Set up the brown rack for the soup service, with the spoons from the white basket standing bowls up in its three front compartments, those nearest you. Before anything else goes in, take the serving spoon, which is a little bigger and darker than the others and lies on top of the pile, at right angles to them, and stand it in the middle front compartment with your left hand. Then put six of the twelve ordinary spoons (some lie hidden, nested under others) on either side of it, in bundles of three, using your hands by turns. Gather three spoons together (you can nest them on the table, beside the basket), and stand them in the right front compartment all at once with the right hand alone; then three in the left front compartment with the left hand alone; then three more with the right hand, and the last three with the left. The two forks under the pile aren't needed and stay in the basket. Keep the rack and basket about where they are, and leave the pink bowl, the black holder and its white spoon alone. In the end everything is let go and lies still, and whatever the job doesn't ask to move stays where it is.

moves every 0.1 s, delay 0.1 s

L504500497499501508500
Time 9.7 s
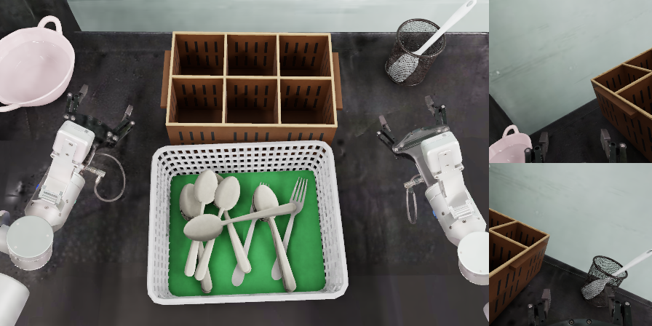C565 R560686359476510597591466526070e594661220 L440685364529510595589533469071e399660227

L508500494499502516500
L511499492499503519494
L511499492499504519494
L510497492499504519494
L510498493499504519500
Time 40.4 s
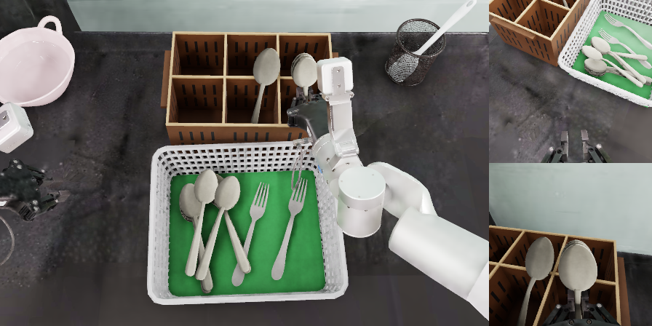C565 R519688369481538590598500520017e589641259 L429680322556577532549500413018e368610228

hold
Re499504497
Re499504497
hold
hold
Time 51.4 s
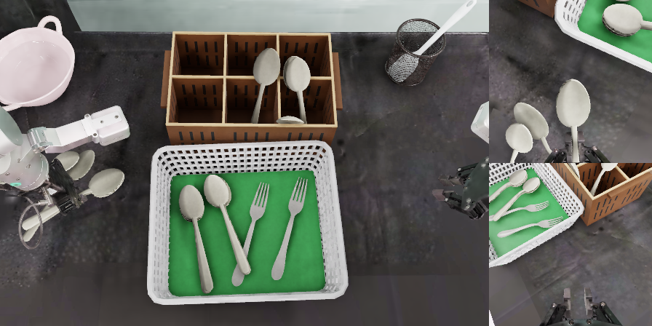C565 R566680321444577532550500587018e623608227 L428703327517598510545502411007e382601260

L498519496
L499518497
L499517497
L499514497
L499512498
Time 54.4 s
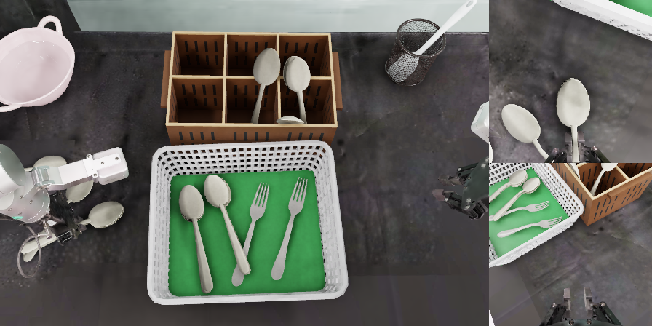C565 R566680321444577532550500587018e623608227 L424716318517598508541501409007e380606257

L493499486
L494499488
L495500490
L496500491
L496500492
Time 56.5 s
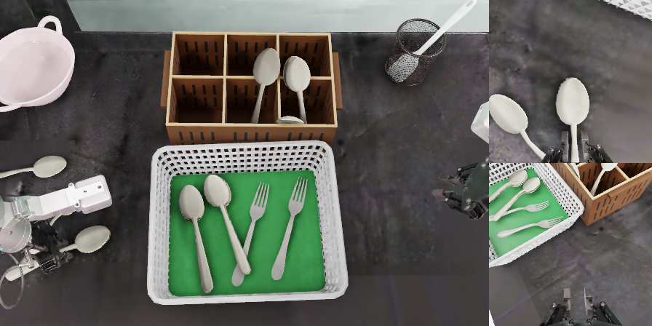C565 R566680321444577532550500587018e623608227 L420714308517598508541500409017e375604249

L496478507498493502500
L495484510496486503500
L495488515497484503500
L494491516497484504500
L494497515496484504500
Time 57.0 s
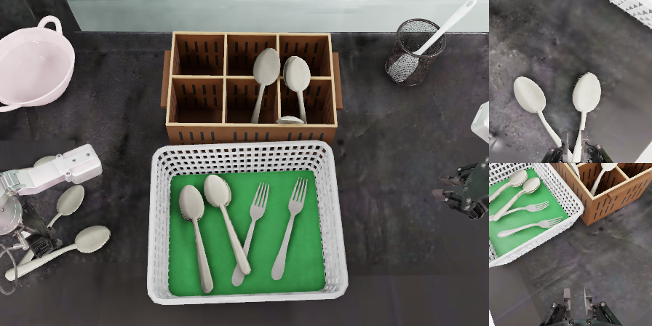C565 R566680321444577532550500587018e623608227 L417707312511599506558498419017e375603249

L495502514496484503500
L494507512497483504500
L494509512497483504500
L495511510496484504500
L495512510497484504500
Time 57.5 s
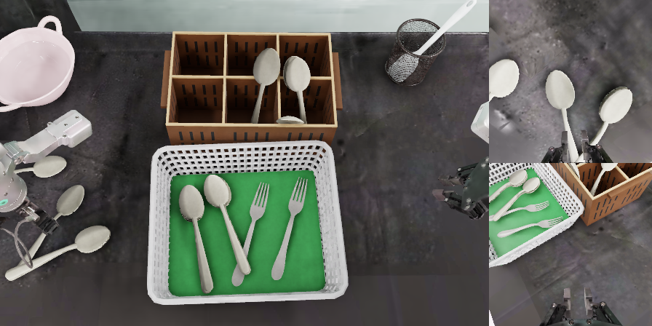C565 R566680321444577532550500587018e623608227 L413709319502600501582499443017e380606256

L498513505498491502500e510501513
L499513502e508494511
L497510502
L500510501
L501510499
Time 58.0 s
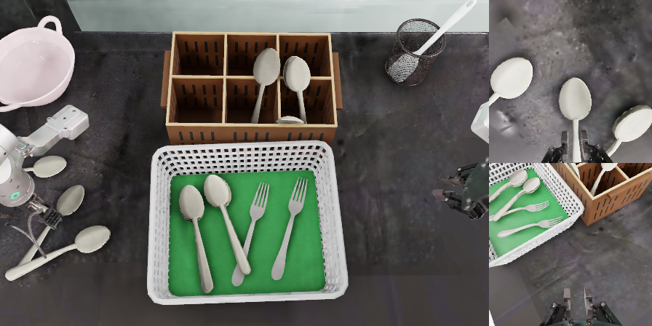C565 R566680321444577532550500587018e623608227 L413714321500600500587500450017e383608260

L500509498e505496507
L500505499500500500482e504494506
L499500501500500501482
L501500502500500500492
L501500501500500500493
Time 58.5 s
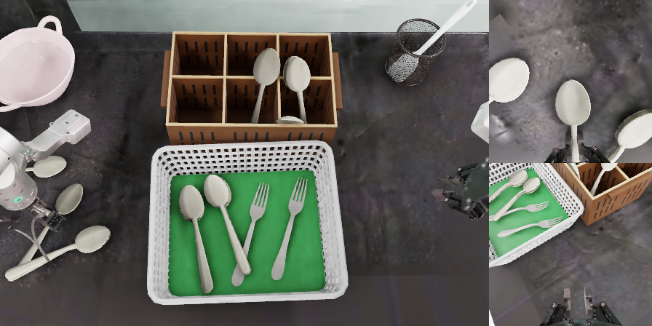C565 R566680321444577532550500587018e623608227 L413717321500600500587500450007e385607262

L500500500500500500493
L500500500500500500493
L504499507
L508498513
L510496517
L511495517
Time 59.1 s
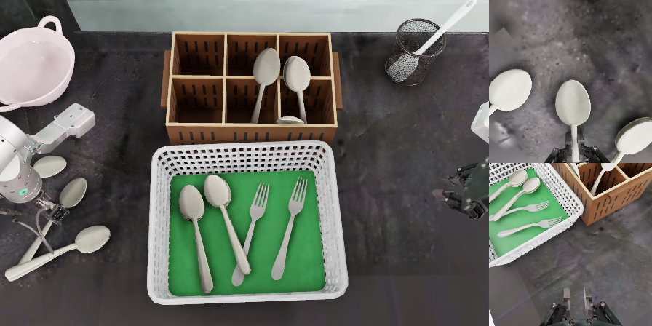C565 R566680321444577532550500587018e623608227 L414716324500600500587500450007e387607265

L508490513e512489512
L506486509e508484509
L500485504502507501493
L499487497503514501493
L499490491503516501493
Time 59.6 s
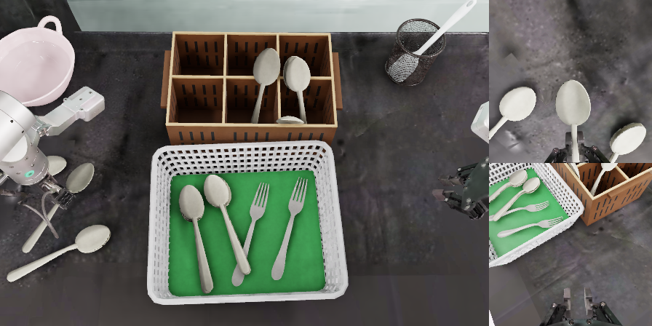C565 R566680321444577532550500587018e623608227 L417710328499600502581502441007e389601267

L498491490504516500493
L498491489504516500493
L497491489503516501493
L498491489503516502493
L498491489503516502493e487499483
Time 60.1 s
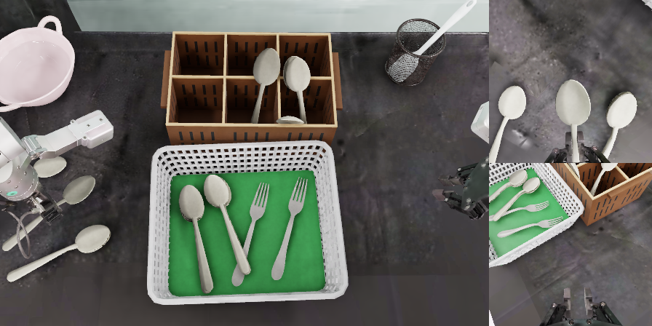C565 R566680321444577532550500587018e623608227 L416707323499600508562507422007e384596262

L499492489503516501493e485502481
L500493489503515501493
L500495493502509501493
L501497497e496502495
L501499500
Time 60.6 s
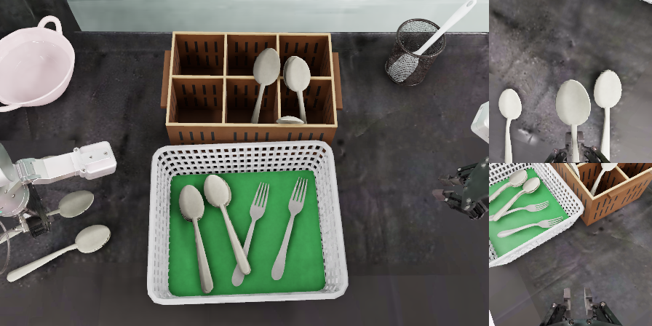C565 R566680321444577532550500587018e623608227 L415703319498599514542513410007e380594256

hold
hold
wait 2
L505506488501500500493
L509511479503500500493
L508510482
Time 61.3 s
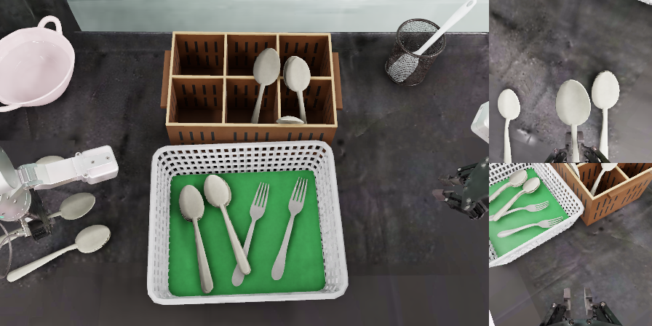C565 R566680321444577532550500587018e623608227 L417705316498599516542515411007e378596254

L507509486502500499493e493513488
L507508488504499500493e492515487
L507510484
L505506490
L502507495
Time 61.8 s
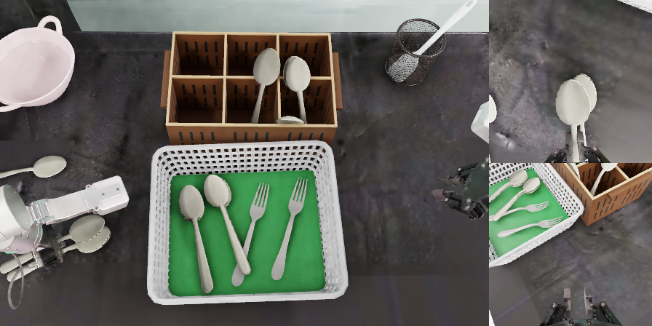C565 R566680321444577532550500587018e623608227 L419709310498598519543518411007e375601249

L501508497
L502508497
L501507499
L501505500
L500505501
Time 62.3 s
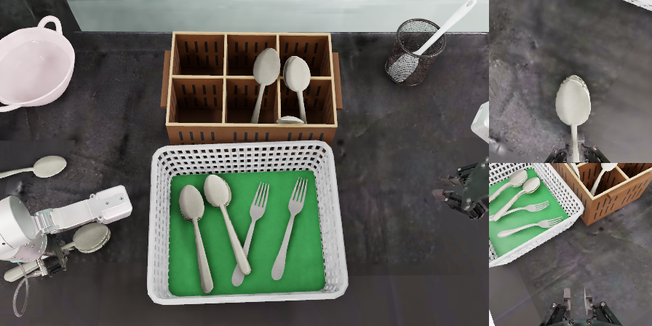C565 R566680321444577532550500587018e623608227 L420712308498598519543518411007e375603250

L500506502
L500505502
L501503501501500500514
L501501501501500500511
L501500500501501500508
